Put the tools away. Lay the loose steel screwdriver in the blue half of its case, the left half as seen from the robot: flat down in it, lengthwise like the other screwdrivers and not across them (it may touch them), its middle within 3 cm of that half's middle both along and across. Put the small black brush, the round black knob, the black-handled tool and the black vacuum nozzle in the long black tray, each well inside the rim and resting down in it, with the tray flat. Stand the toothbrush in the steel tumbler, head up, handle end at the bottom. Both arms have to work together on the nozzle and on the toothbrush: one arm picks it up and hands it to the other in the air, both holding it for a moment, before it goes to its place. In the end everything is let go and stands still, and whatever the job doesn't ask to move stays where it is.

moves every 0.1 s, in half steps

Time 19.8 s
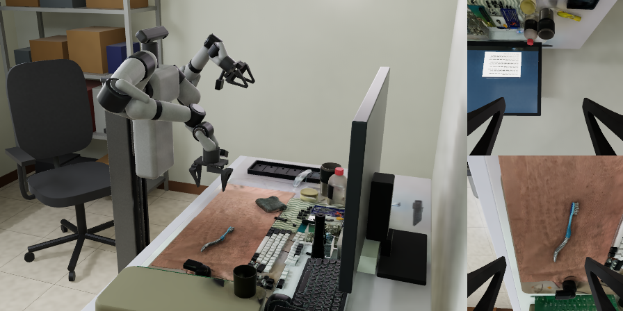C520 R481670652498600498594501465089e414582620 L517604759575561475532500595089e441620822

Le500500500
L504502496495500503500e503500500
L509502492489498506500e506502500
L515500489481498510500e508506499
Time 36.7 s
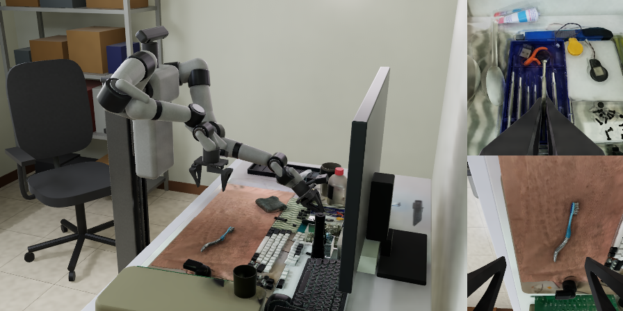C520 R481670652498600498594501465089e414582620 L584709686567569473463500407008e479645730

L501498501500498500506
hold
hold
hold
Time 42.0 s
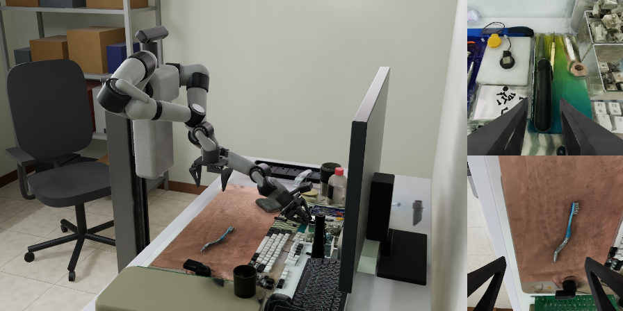C520 R481670652498600498594501465089e414582620 L568706661572564473465500406036e469645718

hold
hold
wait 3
L500498500501500499464
L500500500501500499464
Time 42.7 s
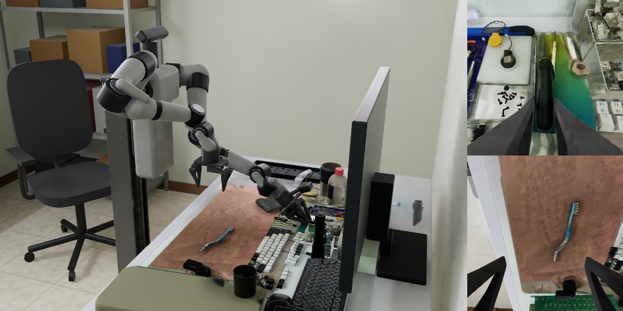C520 R481670652498600498594501465089e414582620 L568707661572564473465500406020e469645719

L499502501500500500479
L501498501500500500482
L500502500500500500482
L500500500500500500482
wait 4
L500486500501500499490
L501468501
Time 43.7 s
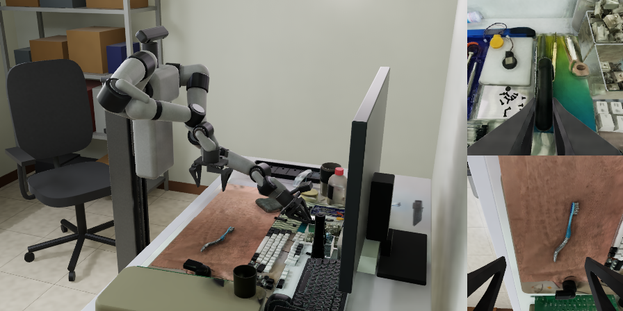C520 R481670652498600498594501465089e414582620 L568705661572563473465501406019e468646719

L502446507
L498436514499502499490
L493448532499508499490
L489464549499512501490
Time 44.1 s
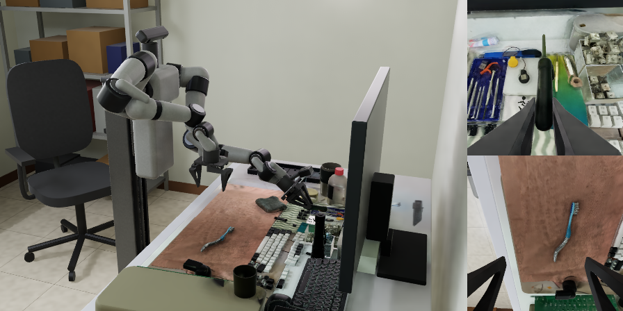C520 R481670652498600498594501465089e414582620 L569692666573562471462501408019e463650722

L486486567500514503490
L486492567501514501490
L486498567501516501490
L486500565500518500490
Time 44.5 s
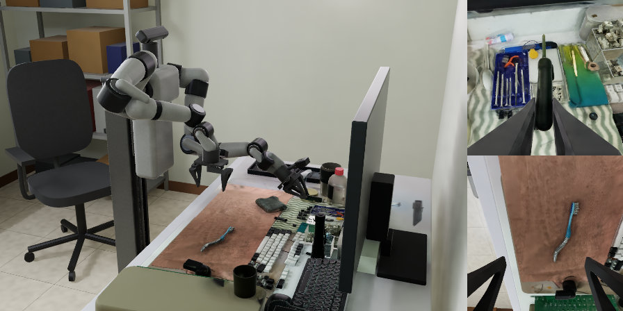C520 R481670652498600498594501465089e414582620 L567690678570563465454501411019e460658733

L486502567500516500490
L486506570500516503490
L486506573500516503490
L488504574500514500490
